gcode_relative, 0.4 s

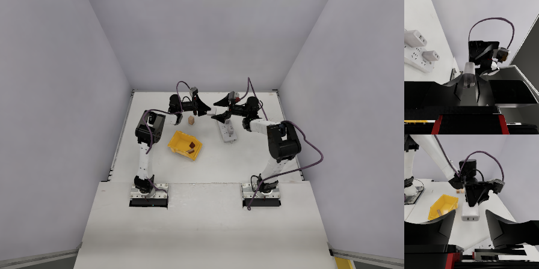R 387 -54 235, 17 98 3, 98 -18 11, 82. L 403 -19 222, 5 -100 8, -7 7 99, 29. Camera -184 18 974, 49 0 -87, 0 -100 0

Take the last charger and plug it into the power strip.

T1 G91 G1 X0.4 Y-0.3 Z-0.8 A0.0 B0.0 C0.0 S82.2
T2 G91 G1 X0.0 Y0.0 Z0.0 A0.0 B0.0 C0.0 S0.0
